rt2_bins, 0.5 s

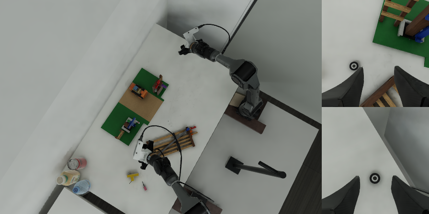R 459 -441 56, 44 -25 -86, -50 -87 0, 44. L 377 181 88, 56 -1 -83, 21 -97 15, 43. Camera 291 131 1440, 8 -14 -99, -86 -50 0

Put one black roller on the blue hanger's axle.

0 128 128 128 128 128 128 128 129 139 124 136 129 129 128
